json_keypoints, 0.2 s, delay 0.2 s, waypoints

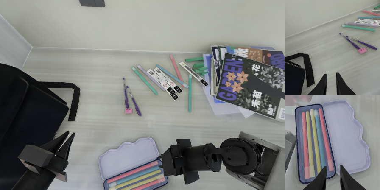R 301 -17 81, -12 70 -70, 98 18 1, 19. L 349 241 159, 90 -20 -39, -29 -93 -21, 14. Camera 304 37 550, 41 3 -91, 6 -100 -1
{"right": {"points": [315.5, -101.7, 164.9, 281.7, -20.8, 80.6, 320.4, -13.7, 81.1]}, "left": {"points": [241.2, 264.4, 205.6, 344.1, 225.1, 155.1, 354.0, 256.8, 162.2]}}

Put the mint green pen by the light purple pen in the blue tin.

{"right": {"points": [391.9, -85.9, 160.5, 389.7, 2.1, 75.6, 435.5, -9.1, 75.9]}, "left": {"points": [241.2, 264.0, 205.5, 344.2, 225.1, 154.7, 353.9, 256.5, 161.6]}}
